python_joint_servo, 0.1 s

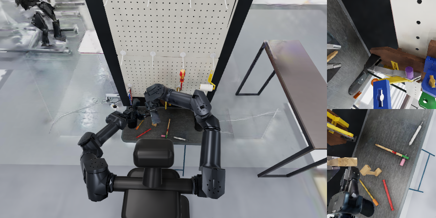R joints -103 -7 109 -70 18 -41 65, 518 36 361, 33 -4 -94, -27 95 -14, 8. L joints -45 32 -59 -68 58 18 -27, 593 64 205, 46 -79 -41, -76 -59 29, 23. Camera -149 -43 1369, 55 1 -83, 3 -100 1
right.servo_j([-1.800, -0.121, 1.894, -1.220, 0.308, -0.708, 1.129])
right.gripper.move(0.008)
left.servo_j([-0.786, 0.563, -1.023, -1.187, 1.012, 0.322, -0.476])
left.gripper.move(0.023)

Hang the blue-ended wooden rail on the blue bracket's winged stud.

right.servo_j([-1.780, -0.146, 1.808, -1.180, 0.285, -0.648, 1.202])
right.gripper.move(0.000)
left.servo_j([-0.791, 0.557, -1.020, -1.177, 1.016, 0.325, -0.482])
left.gripper.move(0.022)
